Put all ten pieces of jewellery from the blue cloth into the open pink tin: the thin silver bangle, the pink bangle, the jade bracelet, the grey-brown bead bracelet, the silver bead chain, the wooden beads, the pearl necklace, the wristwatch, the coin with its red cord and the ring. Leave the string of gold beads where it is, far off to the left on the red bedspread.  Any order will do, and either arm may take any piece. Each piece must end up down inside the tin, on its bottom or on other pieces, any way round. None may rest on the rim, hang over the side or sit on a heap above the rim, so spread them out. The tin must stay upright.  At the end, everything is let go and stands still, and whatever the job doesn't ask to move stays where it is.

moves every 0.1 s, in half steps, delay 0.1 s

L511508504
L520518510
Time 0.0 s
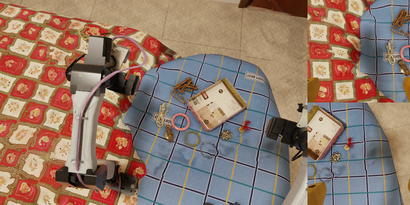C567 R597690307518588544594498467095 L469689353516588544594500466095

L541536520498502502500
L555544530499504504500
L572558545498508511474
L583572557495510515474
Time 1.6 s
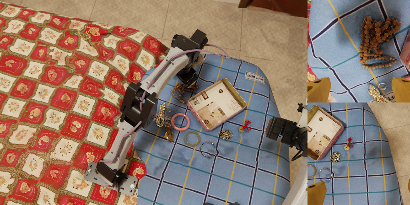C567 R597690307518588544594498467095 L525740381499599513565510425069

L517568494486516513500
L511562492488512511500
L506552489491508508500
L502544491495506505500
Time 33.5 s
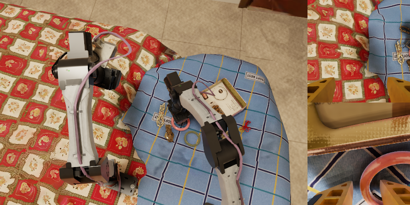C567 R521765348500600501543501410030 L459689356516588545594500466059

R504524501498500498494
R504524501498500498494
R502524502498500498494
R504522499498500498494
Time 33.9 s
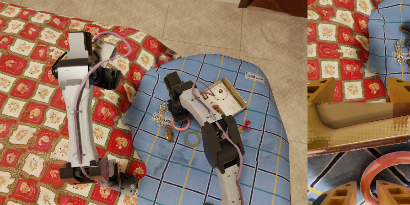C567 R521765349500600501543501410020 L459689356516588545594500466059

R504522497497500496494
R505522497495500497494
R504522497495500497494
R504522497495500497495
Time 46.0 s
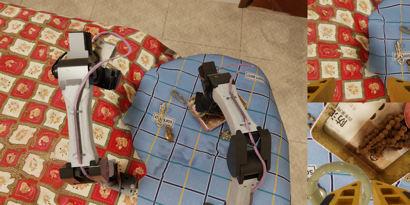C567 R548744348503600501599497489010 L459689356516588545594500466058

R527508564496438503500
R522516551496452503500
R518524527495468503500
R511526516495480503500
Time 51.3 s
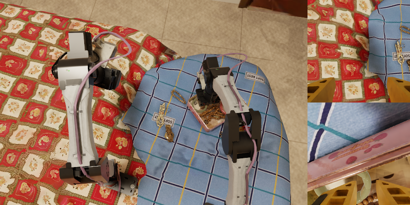C567 R553762360502600502598498519022 L459689356516588545594500466058

R494420493498462498500
R455410489500432498517
R417410482500410498517
R383438468499392496510
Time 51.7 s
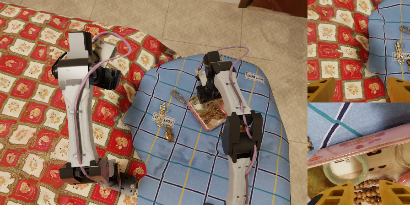C567 R550752361501600502591498541038 L459689356516588545594500466058

R360460465499380496500
R360480465501380496500
R370486473503382495500
R392510481503398495500
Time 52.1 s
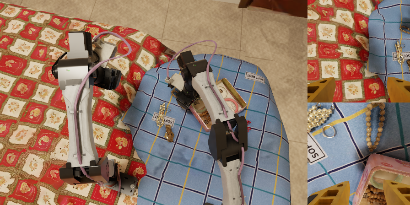C567 R529747357500600503557497582038 L459689356516588545594500466058

R407538484501412494500
R442574485496434491500
R466592493496450493500
R487584498499470494500
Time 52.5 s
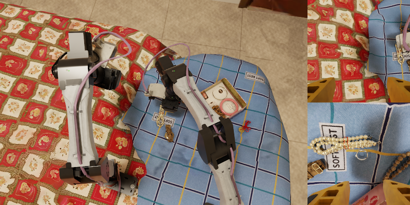C567 R513750354498600505515496599038 L459689356516588545594500466058

R498574500499482494500
R500554502501490496500
R500540502501494496500
R503532495499498494500
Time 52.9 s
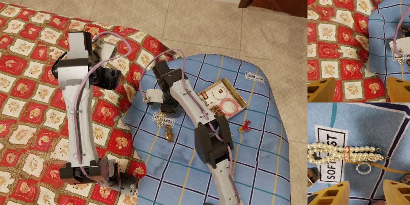C567 R513756354498600505508495600038 L459689356516588545594500466058

R503524495499498494500
R505524493497500495500
R505524493497500495500
R505524493497500495500
R504524491497500495500
R504526491497500495500
R504526491497500495500
R506524491497500495500
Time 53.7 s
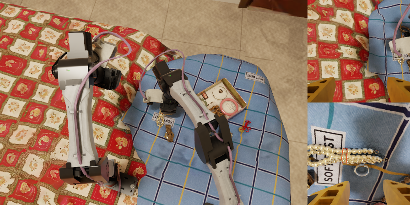C567 R513757355498600506508494599038 L459689356516588545594500466058

R506524491496500493500
R506524491494500493500
R506524491495500495500
R506524491495500495500
R504524489495498495500
R502524489495498495500
R504524489495498495500
R504524489495500495500
R504524489495500495500
R504524489495500495500
R504524489495500495500
R504524489495500495500
R504522491495500495500
R505520493497500495500
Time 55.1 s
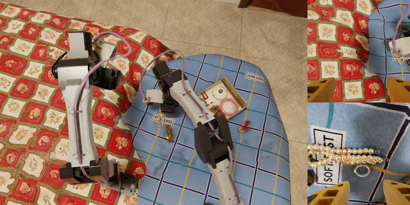C567 R513758355499600505508495600038 L459689356516588545594500466058

R503512495
R504506497
hold
hold
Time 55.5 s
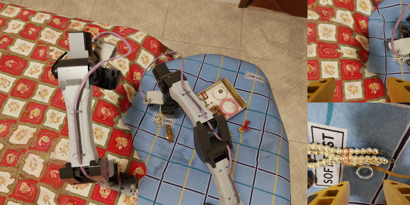C567 R514759354500600504508496600038 L459689356516588545594500466058

hold
hold
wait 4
R499504496
R503510493
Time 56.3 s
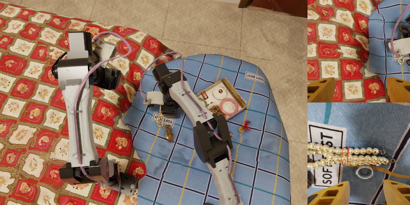C567 R514760354501600504508496600038 L459689356516588545594500466058

R503516493
R498514500
R495512507
R494516509505500503500
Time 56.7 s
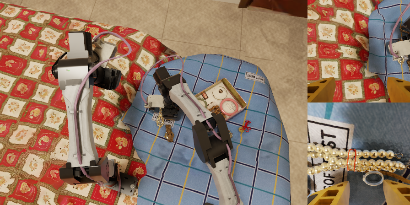C567 R515765352501600503508497600038 L459689356516588545594500466058

R495520507
R495528505
R495528505502500502495
R497526505502500502495
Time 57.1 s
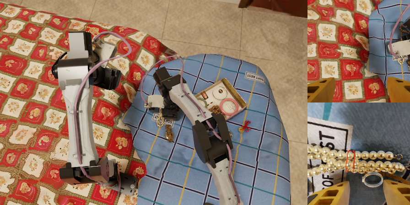C567 R515765352501600503508497600038 L459689356516588545594500466058

R497526505502500502494
R496526501500500502494
R496526501498500502494
R495526497498500502494
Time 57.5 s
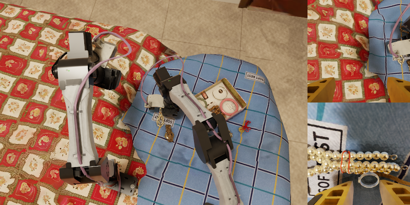C567 R515765354502600506508494600028 L459689356516588545594500466058

R495526495496500503494
R495526495496500503494
R494526491495500503494
R494526489493500504494
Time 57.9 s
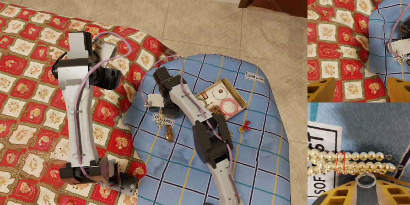C567 R515765354502600507508493599021 L459689356516588545594500466058

R494526489493500504494
R496526489493500504495
R494526489493500504507
R494494489493500504500
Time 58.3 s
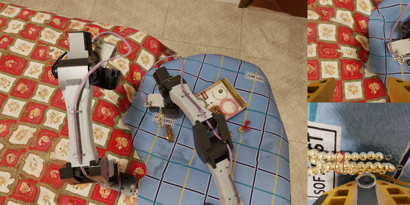C567 R515765354502600507508493599021 L459689356516588545594500466058

R496464489493500504500
R505436493493510504500
R514410499495520505500
R551402508497540507500
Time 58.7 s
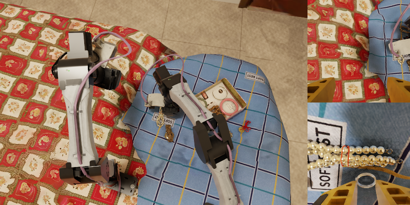C567 R515760354503600505509494599021 L459689356516588545594500466058

R586402509495556507500
R624416516495574507500
R640422525500584508500
R629436525504580507500
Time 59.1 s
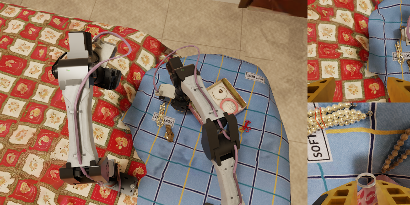C567 R532753357504600500539498592021 L459689356516588545594500466058

R615448524504572507500
R594456522505558505500
R582462522505550505500
R567472517505536505500
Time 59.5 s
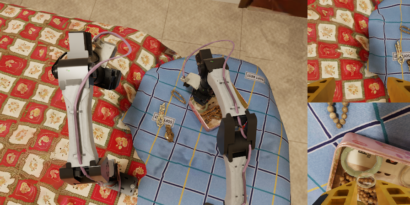C567 R551750360503600500567498574021 L459689356516588545594500466058

R558482515503526505500
R539496511501516506500
R529504511501510506500
R512506508501506506500
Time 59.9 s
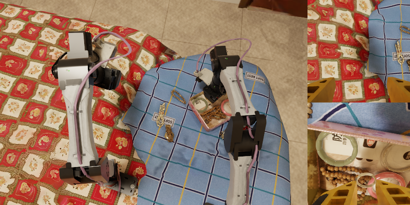C567 R560749362503600500574497567021 L459689356516588545594500466058

R502504508501502506500
R497500507
R497500505
R497500505
R497500505
R497500505
R497500505
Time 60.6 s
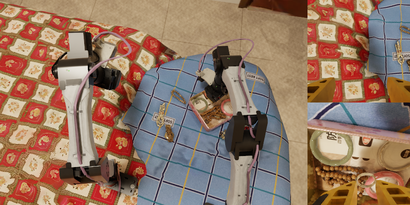C567 R560749362503600500575498566021 L459689356516588545594500466058

R499500504
R499500504
R499500504
R499500504
R499500504
R501500504
R501500504
R501500504
R501500504
R501500504
R501500504
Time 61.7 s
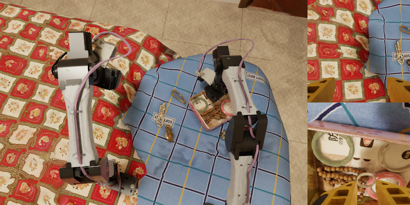C567 R560749362502600500575498566021 L459689356516588545594500466058

R501500504
R499500504
R501500504
R501498504
R501496504
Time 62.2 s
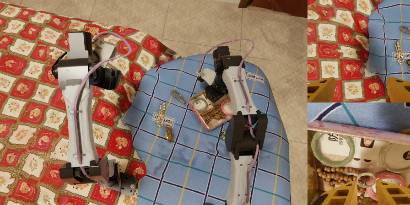C567 R560750362501600500575499566021 L459689356516588545594500466058

R499496504
R503506505
R507518507
R511540506
R513560502
R508560500
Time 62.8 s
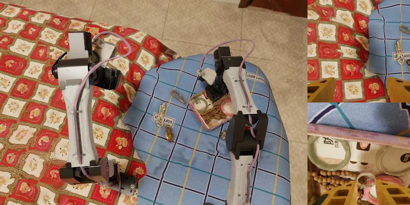C567 R561752363501600501576498565021 L459689356516588545594500466058

R503550504
R499536506
R499532504
R498530502
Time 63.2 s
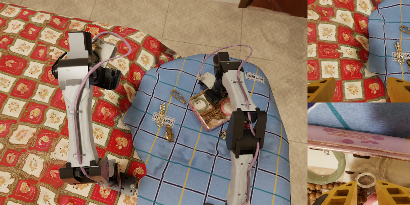C567 R562761363501600500576499565021 L459689356516588545594500466058

R500528500
R500524500
R500520498
R500514498498498500514
